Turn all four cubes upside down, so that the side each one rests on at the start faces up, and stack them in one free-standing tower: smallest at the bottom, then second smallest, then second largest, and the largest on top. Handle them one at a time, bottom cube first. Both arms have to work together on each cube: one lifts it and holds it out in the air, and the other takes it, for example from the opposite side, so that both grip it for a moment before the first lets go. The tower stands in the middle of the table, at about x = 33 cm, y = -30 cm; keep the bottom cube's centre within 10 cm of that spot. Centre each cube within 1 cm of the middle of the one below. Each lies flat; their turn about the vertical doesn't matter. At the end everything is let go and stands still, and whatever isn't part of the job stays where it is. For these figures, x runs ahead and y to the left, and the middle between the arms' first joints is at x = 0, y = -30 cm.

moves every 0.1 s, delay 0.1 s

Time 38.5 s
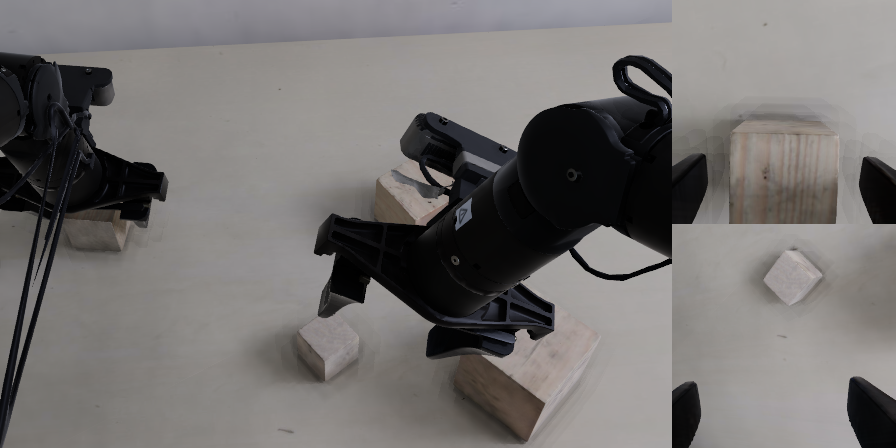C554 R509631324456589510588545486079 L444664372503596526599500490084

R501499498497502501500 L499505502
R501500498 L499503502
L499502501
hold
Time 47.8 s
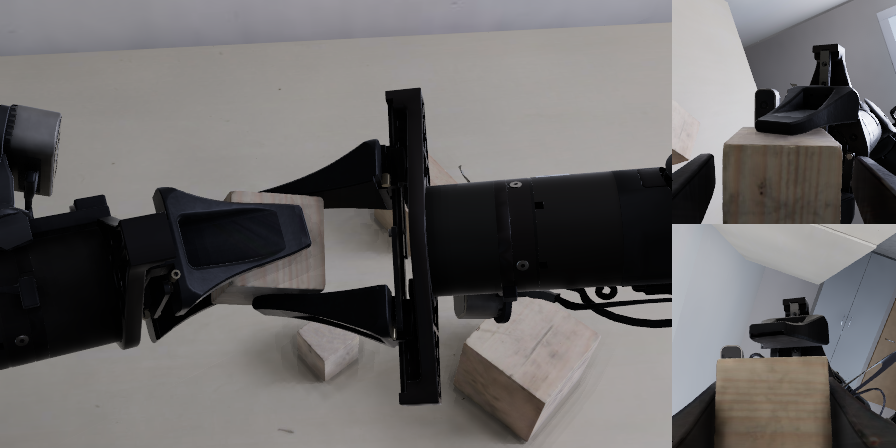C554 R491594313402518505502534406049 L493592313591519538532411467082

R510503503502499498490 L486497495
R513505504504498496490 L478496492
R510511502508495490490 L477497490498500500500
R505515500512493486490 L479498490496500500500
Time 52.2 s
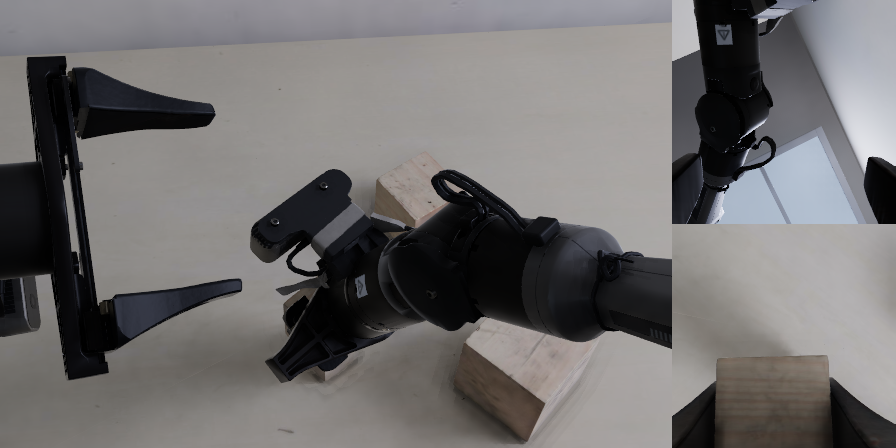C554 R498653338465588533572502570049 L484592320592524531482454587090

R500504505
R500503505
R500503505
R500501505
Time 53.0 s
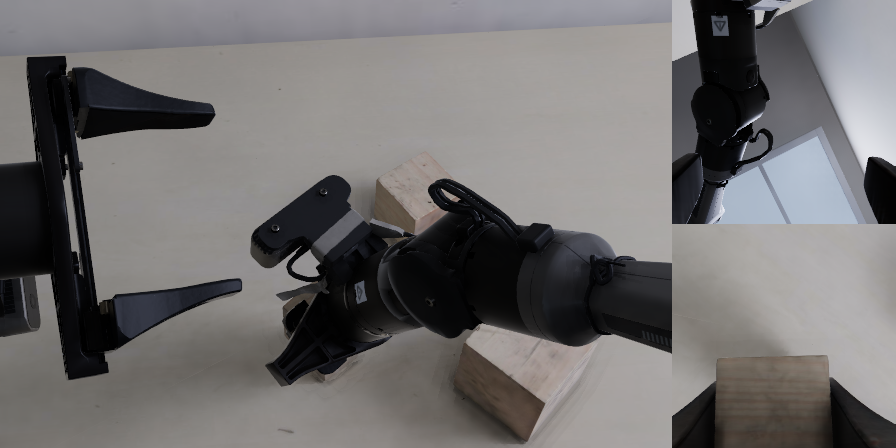C554 R498654338464587534571502570049 L484592320592524531482454587090

R501501503
R501501502
hold
hold
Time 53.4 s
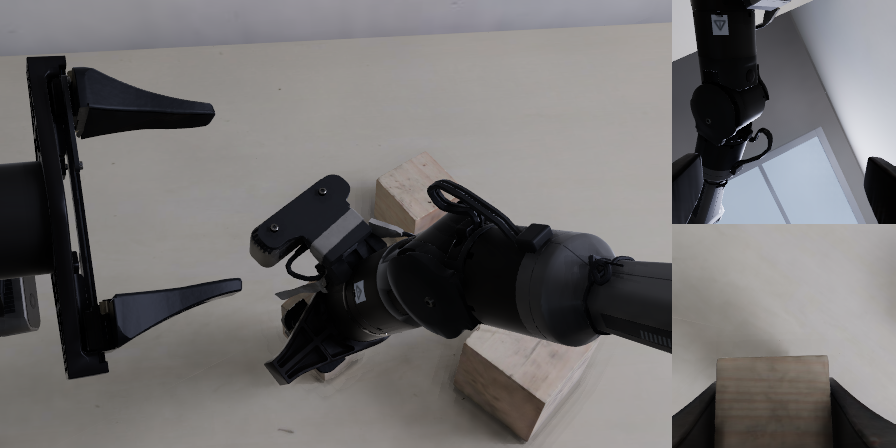C554 R497654338464587534571502570049 L484592321592524531482454587090

hold
R501500500500500499540
R501500500500500499540
R500500500500500500540
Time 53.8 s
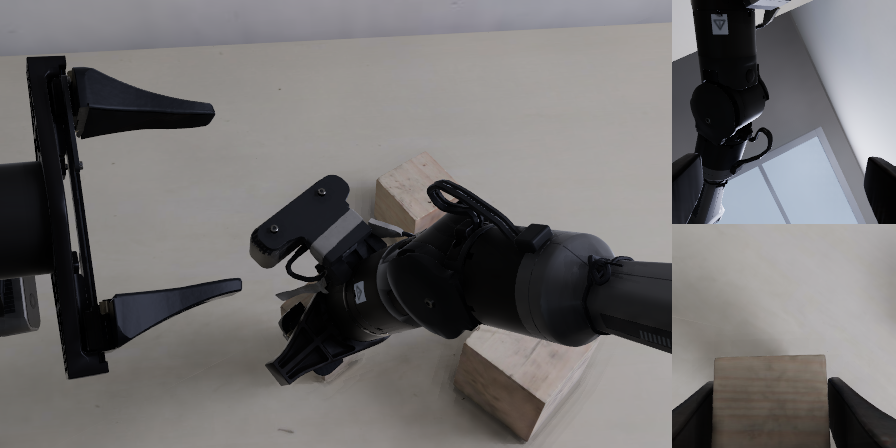C554 R497654339464587535571501571066 L484592321592524531482454587090

R500499499500500500520
R502494497500501500505
R504489495
R509477493
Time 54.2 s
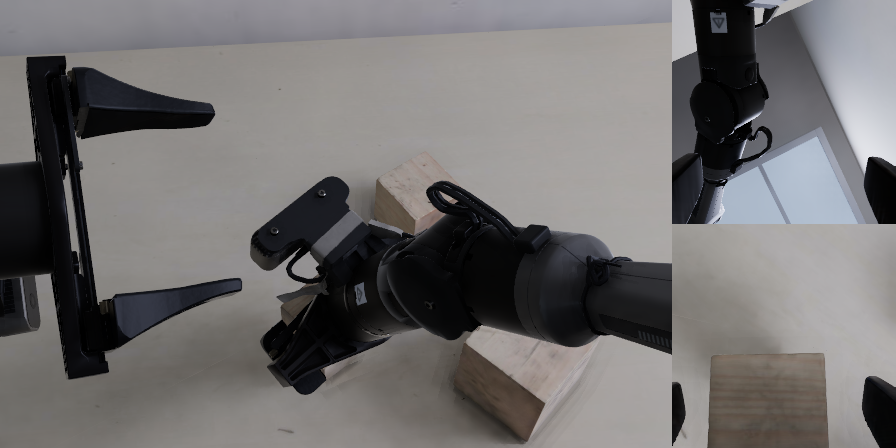C554 R498655339465587535571500571096 L484592321592524531482454587090

R513465492
R514460502498502499500
R514460512497503497500
R515463525496504496500
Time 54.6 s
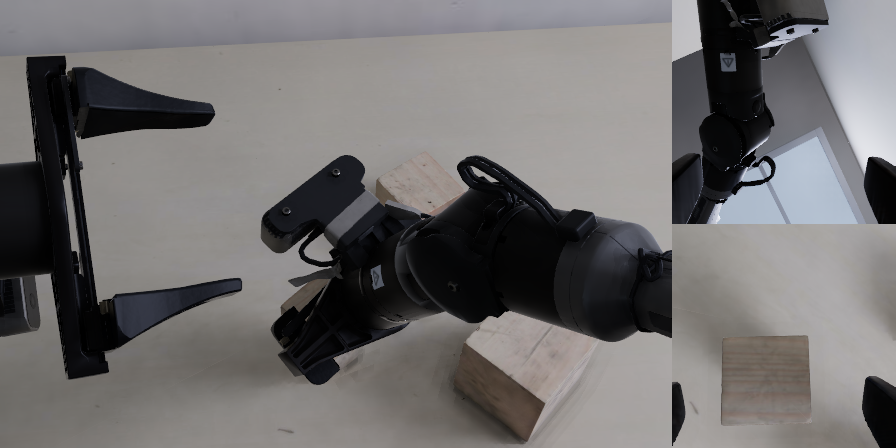C554 R501646338467588534572500570096 L484592321592524531482454587090

R515466531496505496500
R516474534495505496500
R518484533494505495500
R520493531494504495500
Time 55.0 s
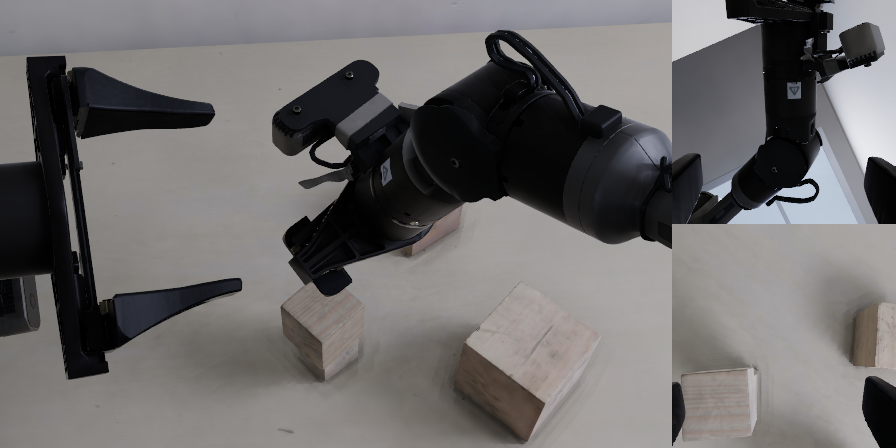C554 R505635349472590533575499566096 L484592321592524531482454587090

R520497529494504496500
R520502526494504497500
R519505524494504497500
R518508521495503498500
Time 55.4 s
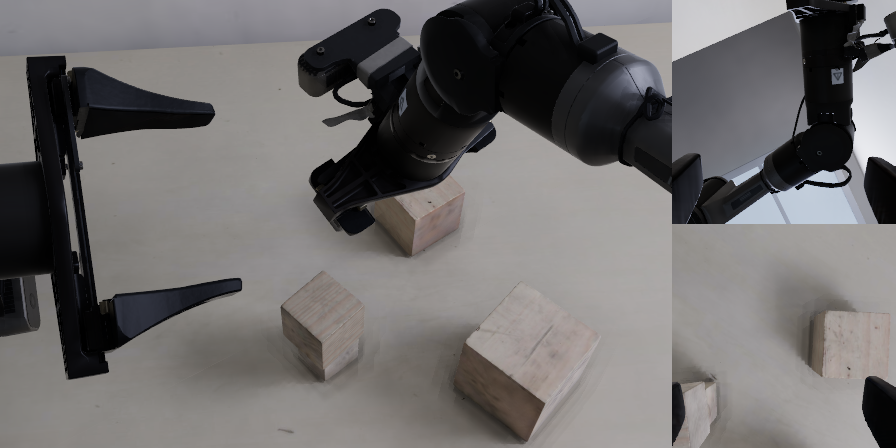C554 R511636359479593529578498562096 L484592321592524531482454587090

R517510519495503498500
R515511516496502498500
R514511514496502499500
R512510511497502499500
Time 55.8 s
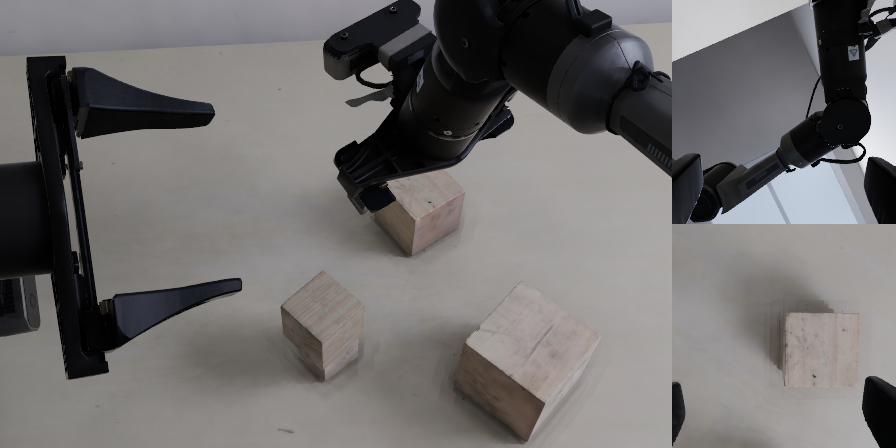C554 R516641366483595525580499559096 L484592321592524531482454587090

R511509510497502500500
R507504506
R507503505
R506503505499500500500
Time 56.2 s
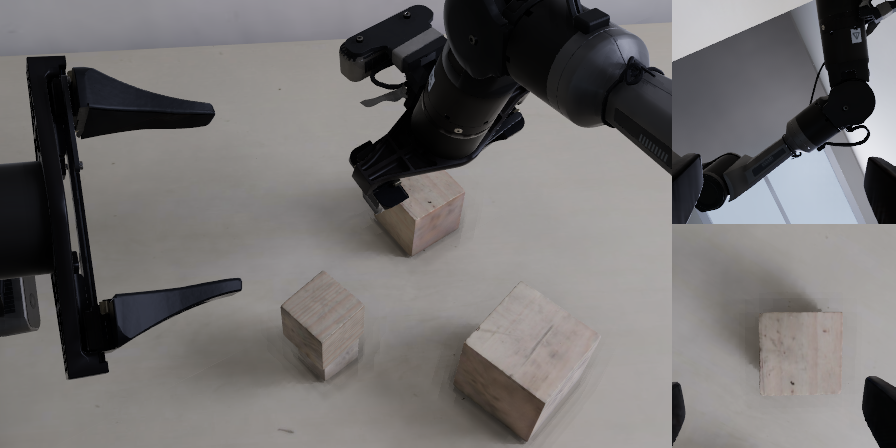C554 R519645369485596523582499558096 L484592321592524531482454587090

R505502505
R504502505499501501500
R504502505
R504501504
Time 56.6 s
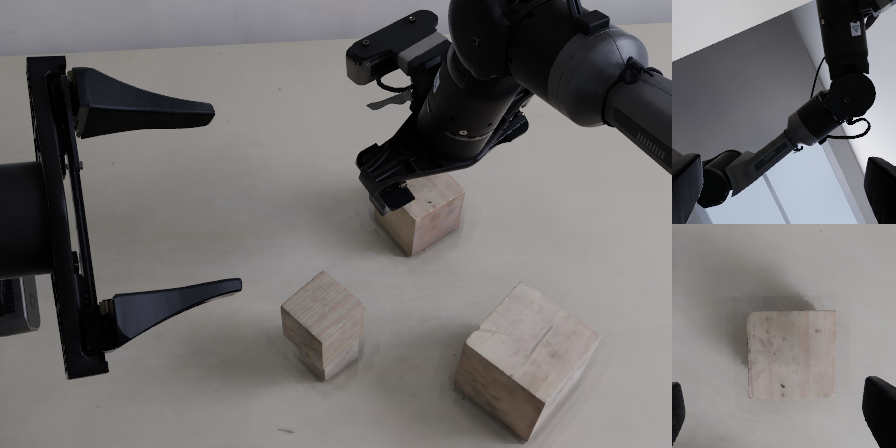C554 R521647370486597521582499558096 L484592321592524531482454587090

R504500504499501501500
R503500505
R503501505
R502499503
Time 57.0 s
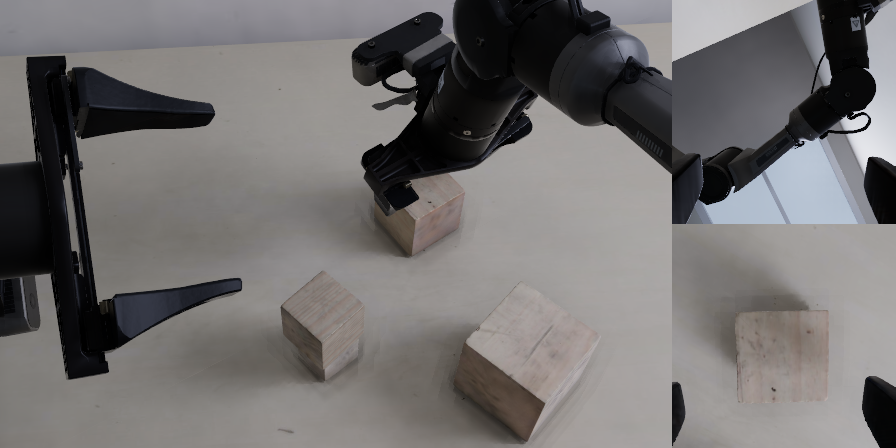C554 R522649371486597521582499557096 L484592321592524531482454587090

R501497502
R500496502
R500496502
R500496502
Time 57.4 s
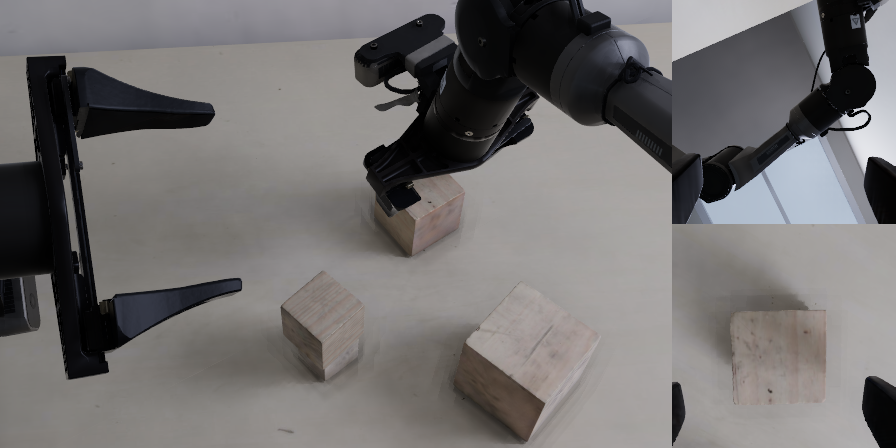C554 R522649371486597520582500557096 L484592321592524531482454587090

R500497501
hold
hold
hold
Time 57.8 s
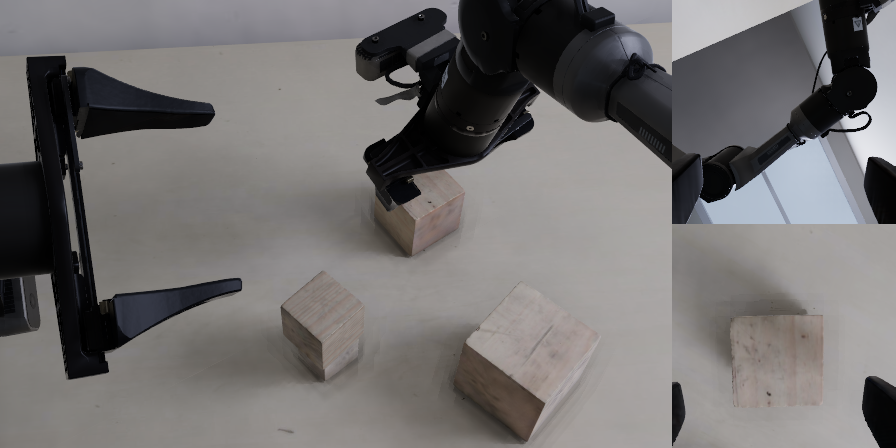C554 R522648372485597521582500557096 L484592321592524531482454587090

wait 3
R500504501
R499509502
R498516504
R497523506
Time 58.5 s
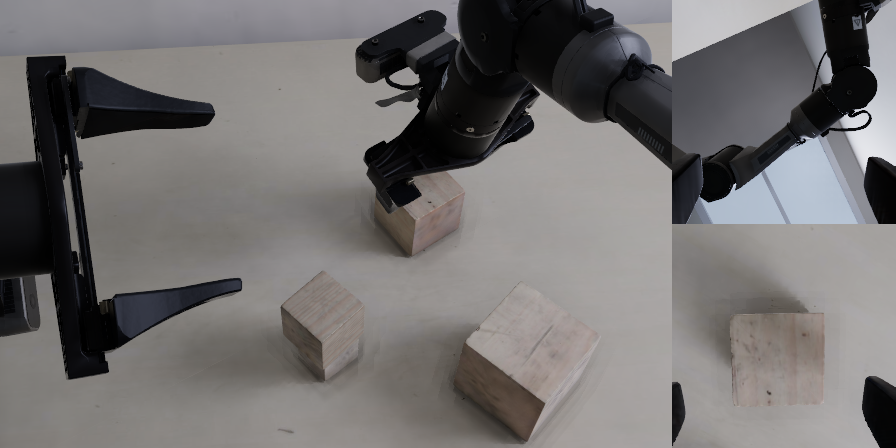C554 R522649371486597520582500557096 L484592321592524531482454587090

R497524506
R497524506
R498517503
R498514503
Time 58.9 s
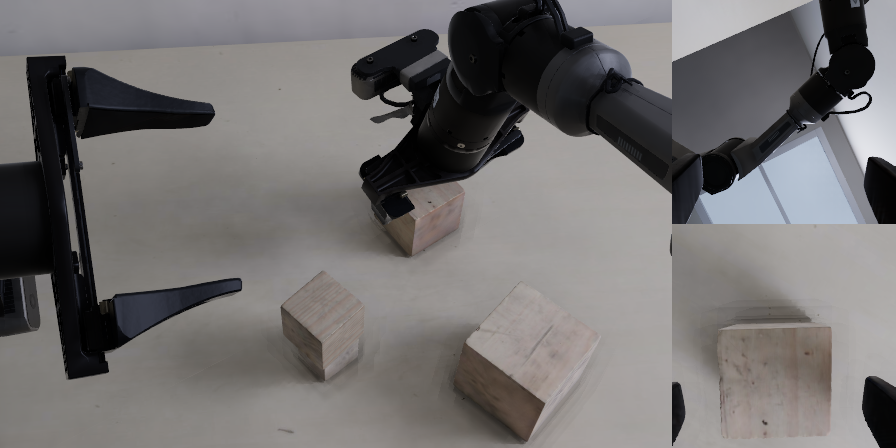C554 R521656373486597520582500557096 L484592321592524531482454587090

R497513503
R498512502
R497512502
R497511503
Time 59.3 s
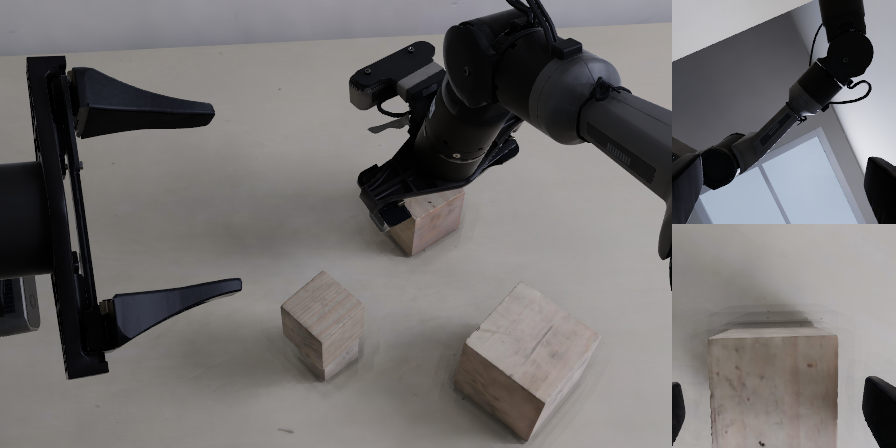C554 R521659374486597520582501557096 L484592321592524531482454587090

R497510502
R497509502
R497508502
R497507502
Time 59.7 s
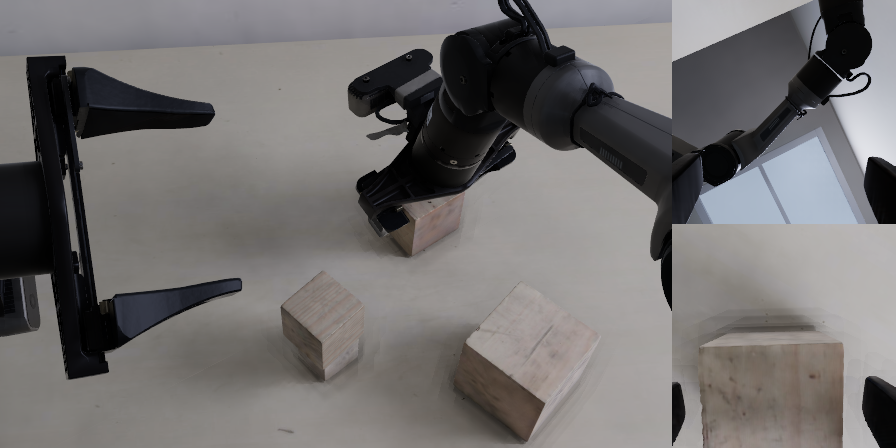C554 R521662374486597520582501557096 L484592321592524531482454587090

R497506502
R497504502
R497502501
R498502501
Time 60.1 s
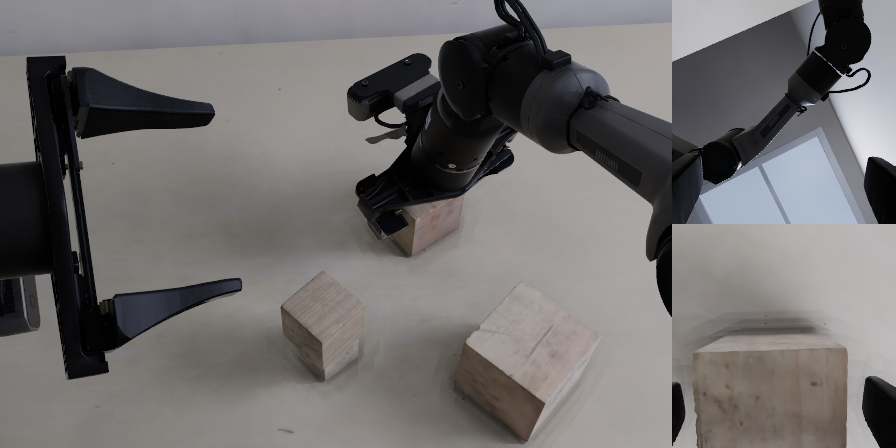C554 R521663374486597520582501557096 L484592321592524531482454587090

R498501501
R497501501
R498501500
R498501499
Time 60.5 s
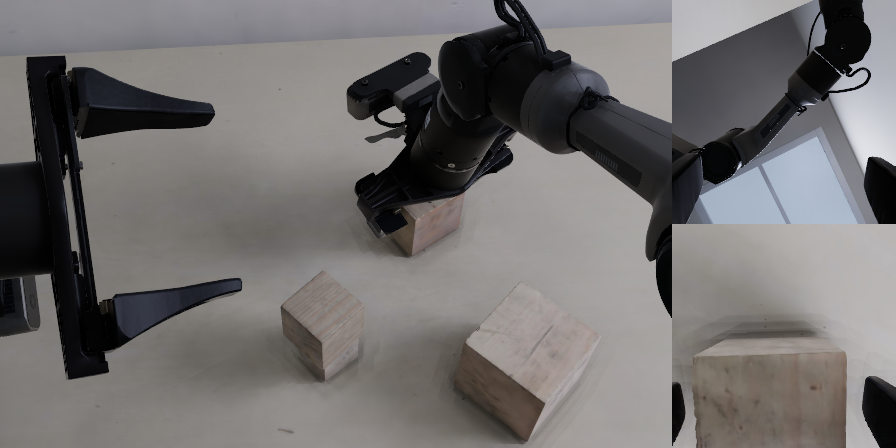C554 R521663375485597520582500557096 L484592321592524531482454587090

R499502499
R500502499
hold
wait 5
R500500500500500499460
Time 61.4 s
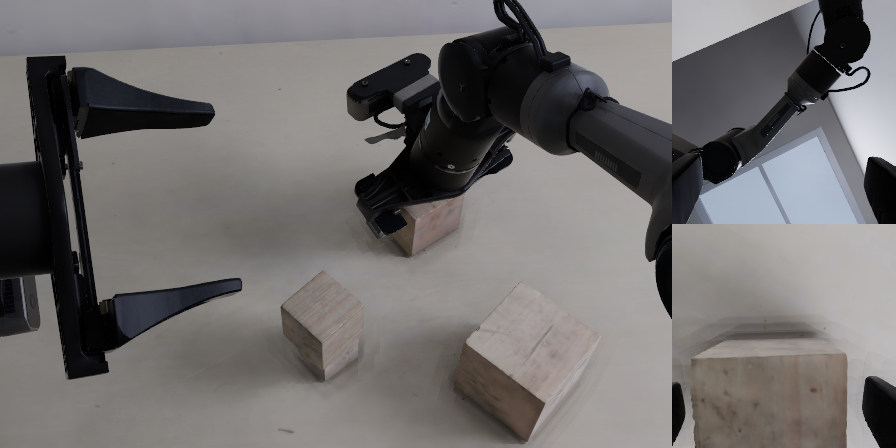C554 R521664375485597521582500557096 L484592321592524531482454587090

R500500500500500499460
R500500500500500500460
R500499500500500500460
R500499500500500500460
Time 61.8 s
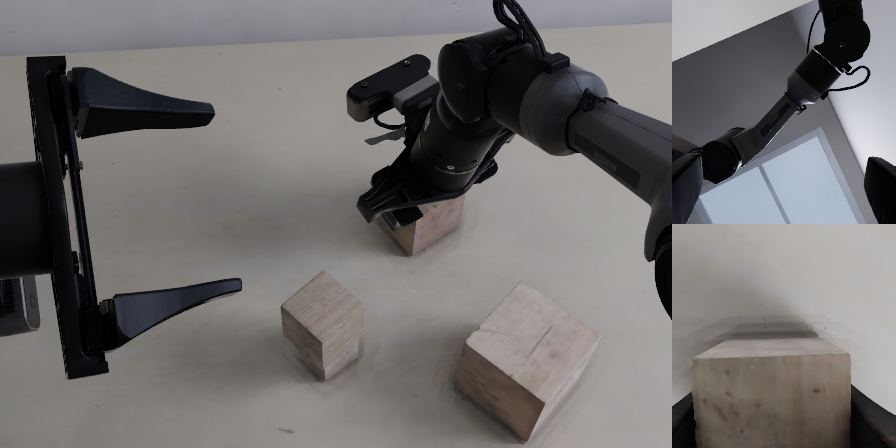C554 R521664375485597520582500557060 L484592321592524531482454587090

R500499500500500500460
R500499500500500500460
R500494500
R500489500500501502490
R498476495499501506490
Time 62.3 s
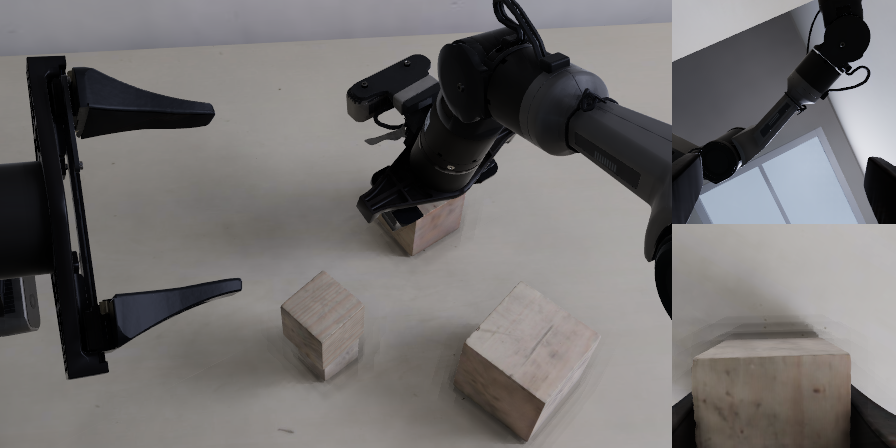C554 R521664375486597520582500557060 L484592321592524531482454587090

R495463489499501510490
R495465491500500509490
R494464487500501511490
R493465480498501513490
